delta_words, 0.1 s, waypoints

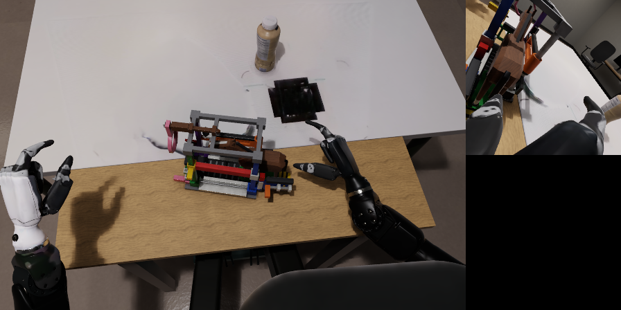R 163 734 395, -87 25 43, 20 -61 77, 91, tips 0 64 174, -2 166 176, -14 100 120, -32 100 120, -50 102 118. L -302 550 280, 54 -1 84, -53 -79 32, 33, tips -1 97 165, -5 146 174, 7 102 116, 26 106 115, 44 111 111. Camera 872, 0 90 45, 100 0 0

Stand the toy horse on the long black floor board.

R left 13 away 2 open 5t500501500i500499500r500500500 L down 1 away 1 tipaway 0 open 5t500501499i500499500
